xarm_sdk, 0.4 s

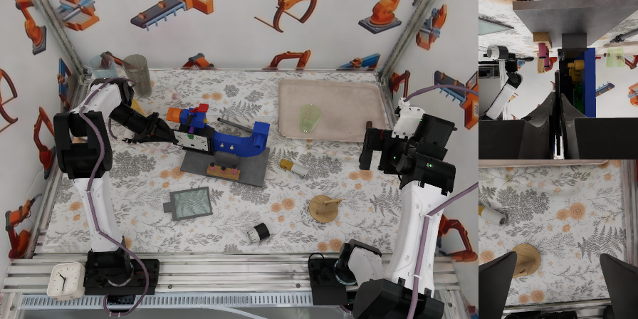R 237 -375 233, 70 -7 -71, -9 -100 0, 95. L 371 185 113, -15 -69 -71, 98 -22 1, 4. Camera -172 7 954, 49 -2 -87, -1 -100 2
right.set_servo_cartesian([237.1, -374.8, 233.1, -180.0, -44.9, -5.4])
right.set_gripper_position(850)
left.set_servo_cartesian([371.1, 184.5, 113.4, 179.2, 44.7, 76.7])
left.set_gripper_position(35)

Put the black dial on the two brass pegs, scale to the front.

right.set_servo_cartesian([237.1, -374.7, 233.1, -180.1, -44.8, -5.3])
left.set_servo_cartesian([377.2, 182.8, 95.6, 179.9, 45.8, 77.3])
left.set_gripper_position(0)
